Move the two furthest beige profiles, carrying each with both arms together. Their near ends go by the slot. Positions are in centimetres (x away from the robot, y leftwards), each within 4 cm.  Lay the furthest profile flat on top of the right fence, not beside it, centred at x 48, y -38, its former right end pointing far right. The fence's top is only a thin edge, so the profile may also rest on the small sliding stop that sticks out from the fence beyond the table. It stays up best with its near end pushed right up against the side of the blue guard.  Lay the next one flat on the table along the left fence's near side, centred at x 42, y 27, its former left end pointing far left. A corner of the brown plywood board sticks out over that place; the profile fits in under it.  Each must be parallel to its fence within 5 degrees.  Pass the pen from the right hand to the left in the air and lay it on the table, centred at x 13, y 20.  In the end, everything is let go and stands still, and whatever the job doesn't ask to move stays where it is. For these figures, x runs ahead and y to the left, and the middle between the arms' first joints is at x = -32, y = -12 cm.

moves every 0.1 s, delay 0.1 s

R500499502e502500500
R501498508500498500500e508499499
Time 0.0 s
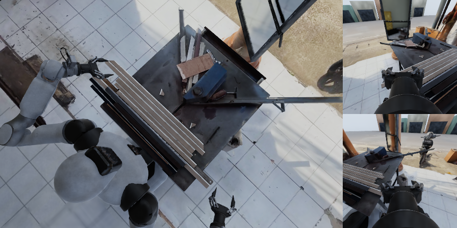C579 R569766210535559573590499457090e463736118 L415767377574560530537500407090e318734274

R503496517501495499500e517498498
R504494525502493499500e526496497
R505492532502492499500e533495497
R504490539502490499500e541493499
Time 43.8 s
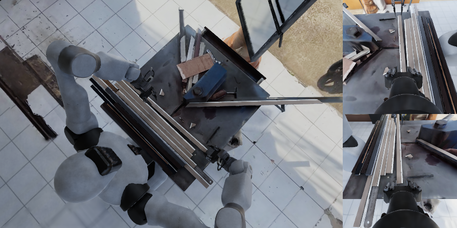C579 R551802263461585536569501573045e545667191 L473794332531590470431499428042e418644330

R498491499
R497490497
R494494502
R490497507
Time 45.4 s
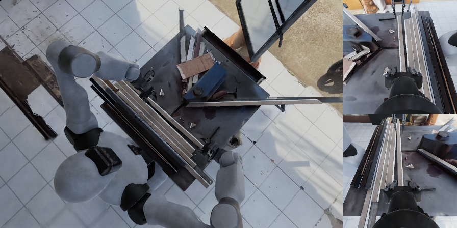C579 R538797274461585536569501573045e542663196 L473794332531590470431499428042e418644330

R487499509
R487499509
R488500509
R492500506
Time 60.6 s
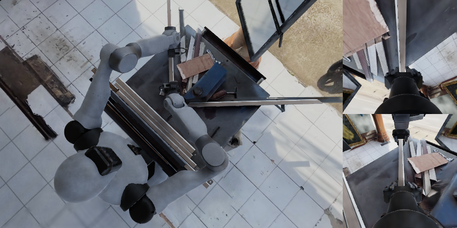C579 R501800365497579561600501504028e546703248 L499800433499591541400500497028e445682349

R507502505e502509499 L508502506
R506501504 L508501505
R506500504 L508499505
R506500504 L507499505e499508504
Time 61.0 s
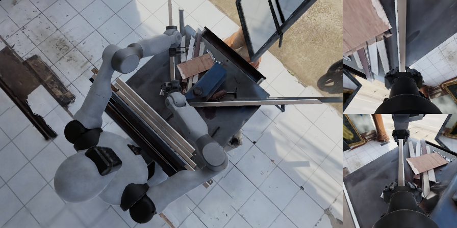C579 R504801367497579561600501504028e546705248 L501801435499591541400500497028e446685350

R505500504 L507499505e498508505
R505500503 L506500504
R504500503 L505499504
R504500503 L505499504
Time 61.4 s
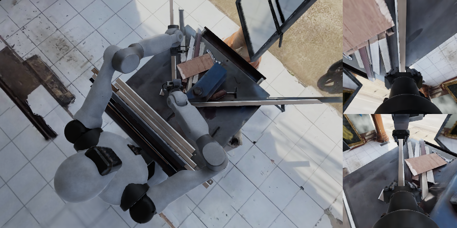C579 R505801368497579561600501504028e546705248 L503801436499591541400500497028e446687351

R504500503 L505499504
R504500503 L506499503
R504500503 L505499504
R503500502 L505499502e498506504
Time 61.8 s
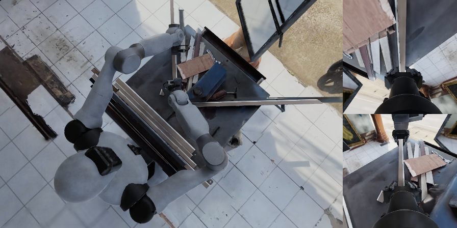C579 R506801369497579561600501504028e546705249 L504801438499591542400500497028e446689351

R503502501 L504501502e497506504
R503504501 L504503501
R502505501 L503504502
R502503501 L503502502
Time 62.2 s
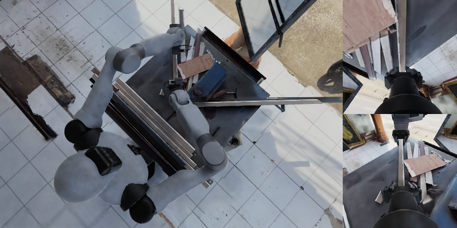C579 R507802370497579561600501504028e546706249 L505802438499591541400500497028e446691352

R501502500 L503500501
L502499501
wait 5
R500501500500501500514 L500500500501500500514
R499501500500501500512 L500500500501500500513
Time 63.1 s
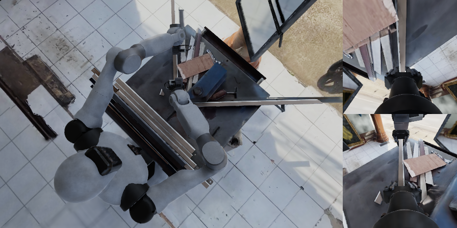C579 R507803370497579561600501503032e546706249 L505802439499591542400500497033e446691352

R498496496500500500510 L499494497500500500511
R500490493 L499490494
R501486492 L499487493
R501484493 L498488492
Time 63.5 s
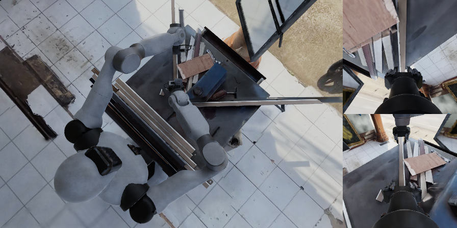C579 R507801367497579561600501503038e547705247 L506798437499591542400500497039e446688351

R500485492 L497489491
R500485492 L497489491
R500486493 L497490492e492492502
R498488492501501500500 L495492491497499500500e490494503
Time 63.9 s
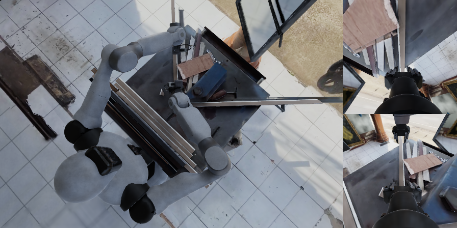C579 R507796364497579561600501503038e548702244 L505793435499590543400500497039e443683350

R496491489 L494495488495498500500
R493492488500502500500e500489495 L492495488495498500500
R494491489e499488496 L492495488495498499500
R494491489500501499500 L491495488495498499500
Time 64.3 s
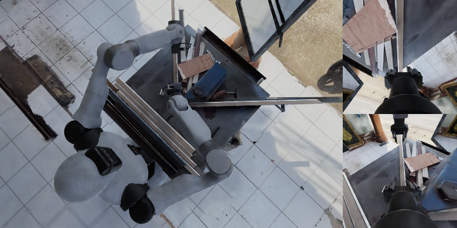C579 R505794359498579561600501501038e549699241 L502790431498593537400501494039e440680351

R495493488500502500500 L492495488496498500500
R494492488 L492495487496498500500
R496493493500501500500 L495497491497499500500
R495493493 L494497492496499500500
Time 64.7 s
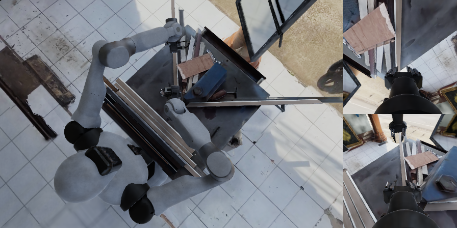C579 R503792354500580560600501499038e550697240 L499788427498595532400501491039e436677351

R495493491500502500500 L493497489495499499500
R493493489500503500500 L491496489495498499500
R493493489 L491496487495498500500
R493492489500501500500 L492496487495498499500
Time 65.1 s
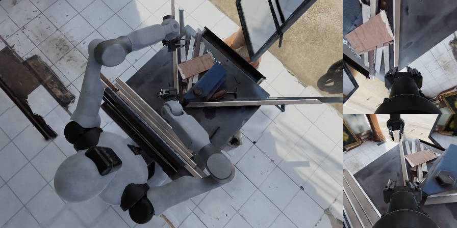C579 R500791349502580559600501496038e550695238 L496786423497597526401501488039e433675352

R494492488500502500500 L492496488495498499500
R493492489500502500500 L490497488495498500500
R494494491 L494498490496499500500
R497494492501502500500 L495497490496499499500
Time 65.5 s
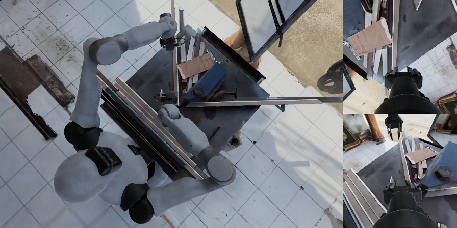C579 R498789344503581558600501493038e550694237 L493784419498598520401501485039e429673352

R498494489500503500500 L494497487496499499500
R496494487 L493496486495498499500
R497492488500502499500 L493497485495498500500
R497493487 L493497487495498500500
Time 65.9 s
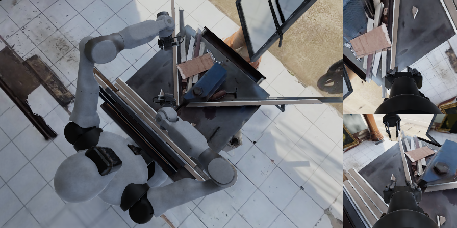C579 R497788339505582557599501489038e551693235 L490783414498599514402501482039e425671352

R495493487501502500500e503502493 L494497486495499499500
R497494487500503500500e504502492 L493496486495499499500
R496496491 L495497489496499499500
R500496491 L497498488496499499500
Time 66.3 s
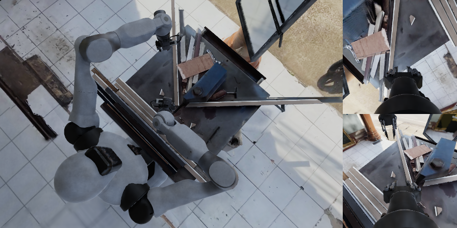C579 R495787334507582557599501487038e552693232 L489781411500600509402501480039e422670353

R504496489500502500500 L497499484496498500500
R505496487 L497498483496498499500
R503496487500502500500 L498498483495499499500
R505497487500503500500 L496498484495499499500
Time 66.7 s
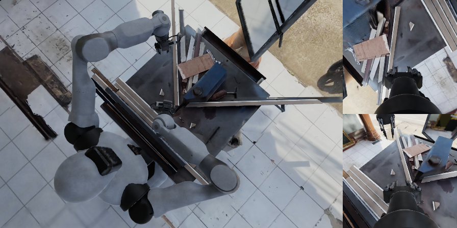C579 R497786329508582556599501484038e553692229 L487780405500600503403501477039e420669353

R504497487 L497498483495499499500
R505497486500502500500 L497497483495498499500
R504497489 L498498486496499499500
R505497490500502500500 L499499486497499499500
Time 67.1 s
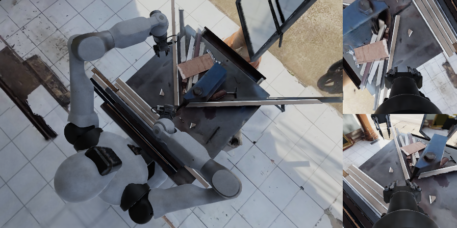C579 R498786324509583555598501482038e554692225 L487779400502600497403501475039e417668353

R507497489 L499499484496499500500
R508498488500502500500 L500499482496499500500
R508498488e501492487 L501499483496499499500
R509498488500502500500e500492487 L500499482496499499500
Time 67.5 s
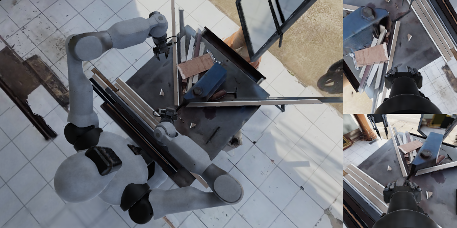C579 R501786319510583555598501480038e555691220 L487778394503600492404501474039e415667352

R509498488 L499499483496499499500
R508499488500502500500 L500499483496499499500
R506498490 L500499485497499499500
R507498490499502500500 L501500485497499499500
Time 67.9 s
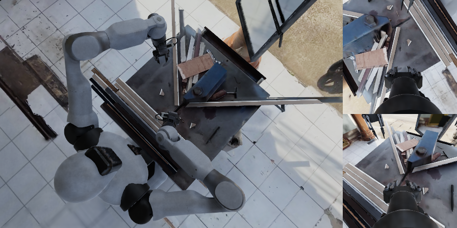C579 R504786314511583554597502477038e555690215 L487778388505599488404501472039e413666352

R509498490 L502500483497499499500
R510498489500502499500 L502500483497499499500e500495497
R509498489 L503500482496499499500e500495497
R508499489500502500500 L501501484497500500500
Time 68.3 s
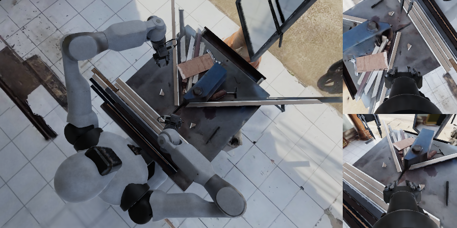C579 R507786310513584553597501475038e556690209 L488777382507598484405502469039e411665352

R509499489 L501501484497500499500
R509499489500502500500 L502500483497499499500
R508498490e499495488 L502500485497499499500
R508498491500502500500e498495488 L502500484497500499500
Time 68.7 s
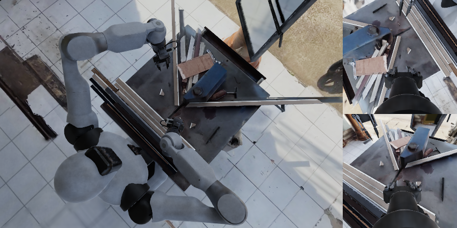C579 R510786305514584552596501472038e556690203 L489777377508598480405502468039e411665351

R510498491500503500500 L502500484497499499500
R510499490 L503500483497499499500
R511499490500502500500 L503500483497499499500
R510499490500502500500 L502500482496499499500
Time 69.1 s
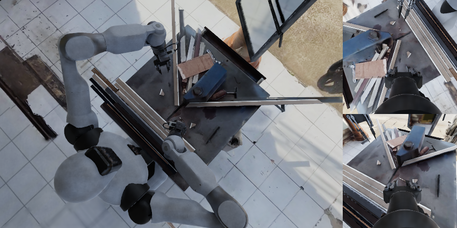C579 R514786301515585551595502469038e556690198 L490777371510597477406502467039e410664351

R510499491500503500500 L502499482496499499500
R510500490 L502500483497500499500
R510499491499502500500 L502500485498500499500
R509499492499502500500e498497490 L502500485497499499500
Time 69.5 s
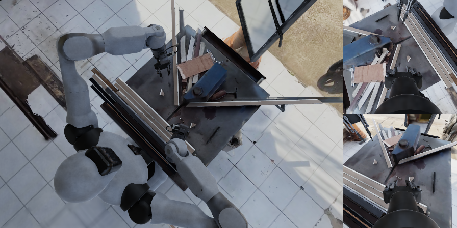C579 R518787297516585550594502466038e556690192 L491777365512596474406502466039e408664351

R511499493500503499500 L503499484496499499500
R512500492500503500500 L503500483497499499500
R512500492500503500500 L502500482497499499500
R513500493 L502500482497500499500
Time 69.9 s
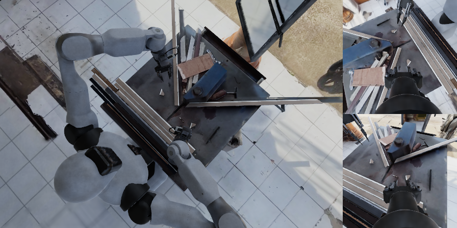C579 R523787293518586548593501462038e555691186 L493776359514594469407502464039e407664351

R512500492500503500500 L502500483497500499500
R512500492500503500500 L502500482496499499500
R511499493500503500500 L502500485497499499500
R511500493 L502500485497499499495e500497498
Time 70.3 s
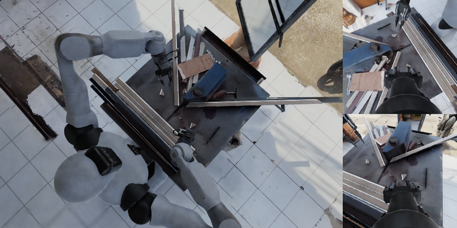C579 R527788291520586547591501459038e554692182 L494776354515593466407502462039e407664351

R512500494500503500500 L502499483497499499495
R513500494500504500500e497499491 L500500484497500500500
R514500494500504500500 L501500483497500500500
R515500494500503500500 L502500483497499499500
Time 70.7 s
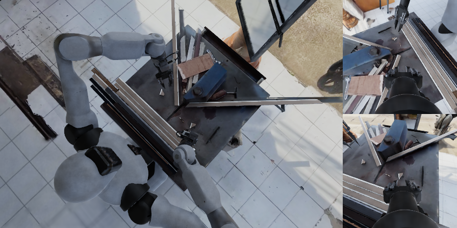C579 R531789288521586546589502455038e553692177 L495776349517591463408502461035e406663350

R515500494500503500500 L502501482497499499500
R515500494500504500500 L502500482497500499500
R512500495 L502500484497500499500
R512500495500503500495 L502499485497499499500
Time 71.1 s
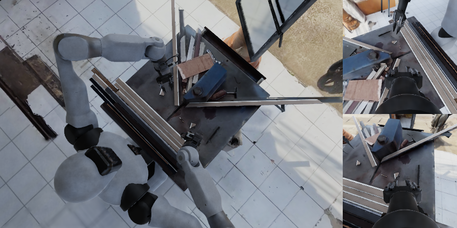C579 R536790285523587544588501452038e552694173 L497776342519590460408502460035e406663350

R514500495500503500495 L501500484497499499500
R515500494500503500500 L502500482497500499500
R515500494500504500500 L502500482496499499500
R514501494500504500500e497498494 L502499483496499499500
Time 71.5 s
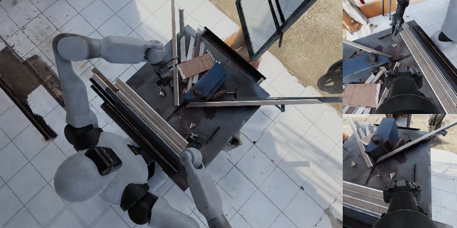C579 R541791282524587543586502448034e551695170 L498775337522588457409502458035e405663351

R515501494500503500500 L501500483497499500500
R515500495500503500500 L502500483497499500500
R513500495500503500500 L501500484497500499500
R512499496500503500500 L501501485
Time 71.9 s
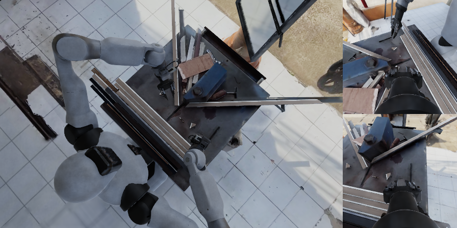C579 R546792279525588541583502445034e550695167 L499775331523586454410501457035e404664351

R511499496 L500501486497500499500
R511499496500503499500 L500500487
R510500496e498497498 L500500489498499500500
R509500497500502500500 L501500489498499500500
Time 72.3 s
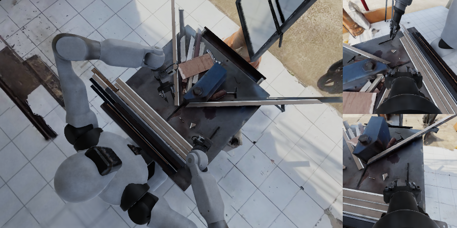C579 R549792277527588540582501442034e549695165 L500775327525584452410501455035e404664351

R509499498 L501500490
R508499498500502500500 L500500490498500500500
R507499498 L500500490
R507498498 L500501492
